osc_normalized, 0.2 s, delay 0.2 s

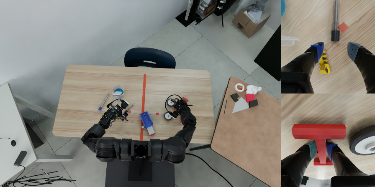R 336 -290 13, 20 -15 -97, 58 81 0, 13. L 283 133 54, 32 -28 -91, -68 -74 -1, 40. Camera -41 -6 1324, 35 1 -94, 2 -100 -1

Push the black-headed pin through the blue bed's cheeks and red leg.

[0.000, 0.000, 0.000, 0.000, 0.000, 0.000, 1.00, 0.012, -0.010, -0.037, 0.000, 0.000, 0.000, 0.14]
